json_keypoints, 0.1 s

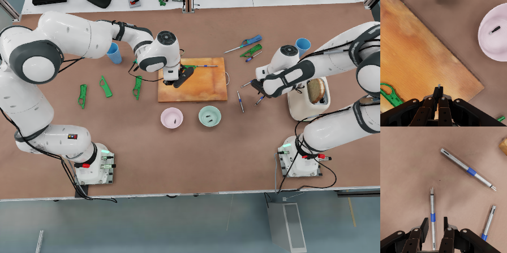R 313 -384 47, -3 1 -100, 70 71 -1, 30. L 364 97 117, 5 -1 -100, -70 71 -4, 5. Camera -230 25 1098, 33 0 -94, -4 -100 -1
{"right": {"points": [315.9, -385.3, 167.3, 295.2, -401.9, 47.6, 330.2, -366.1, 47.1]}, "left": {"points": [358.3, 98.1, 236.7, 355.2, 105.4, 116.3, 372.6, 87.7, 117.4]}}

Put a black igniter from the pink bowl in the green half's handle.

{"right": {"points": [314.5, -391.1, 165.2, 296.2, -408.8, 45.3, 331.1, -372.6, 45.2]}, "left": {"points": [448.3, 67.6, 222.0, 439.1, 70.3, 102.0, 458.0, 63.5, 102.1]}}
